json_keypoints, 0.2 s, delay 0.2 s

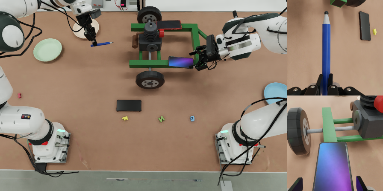R 415 -280 160, 10 78 -61, 99 -11 1, 89. L 517 291 189, -52 -27 -81, -85 4 53, 12. Camera -171 -11 1026, 38 0 -92, 1 -100 0
{"right": {"points": [403.0, -374.0, 233.7, 360.7, -273.7, 159.4, 468.9, -286.2, 160.8]}, "left": {"points": [579.8, 322.8, 286.2, 503.3, 291.6, 197.7, 530.7, 290.2, 180.5]}}

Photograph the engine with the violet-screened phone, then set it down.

{"right": {"points": [410.8, -364.2, 210.8, 367.3, -264.2, 137.0, 475.5, -275.9, 137.5]}, "left": {"points": [579.9, 322.7, 286.2, 508.5, 291.3, 194.4, 525.6, 290.4, 183.6]}}
